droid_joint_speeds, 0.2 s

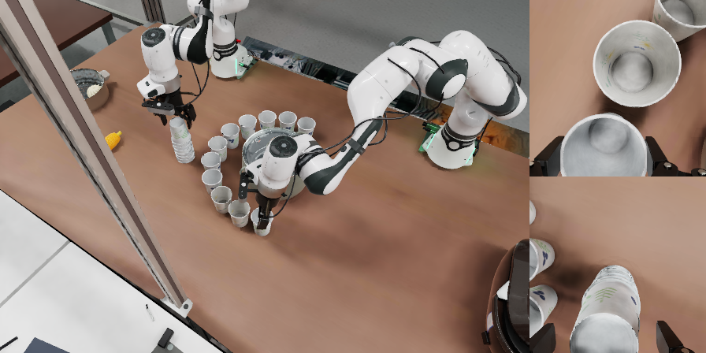R joints 51 10 -32 -123 7 131 -5, 524 -344 173, 0 -1 -100, 35 -94 0, 89. L joints -41 48 8 -79 -14 135 36, 640 84 75, 9 -16 -98, -88 -48 -1, 72. Camera 1142 422 1090, -51 -33 -80, -53 85 -1

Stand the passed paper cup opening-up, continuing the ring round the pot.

[-0.01, 0.03, 0.01, 0.02, 0.01, 0.00, -0.01, 0.45, 0.00, 0.01, 0.00, 0.01, 0.01, -0.01, 0.02, 0.00]
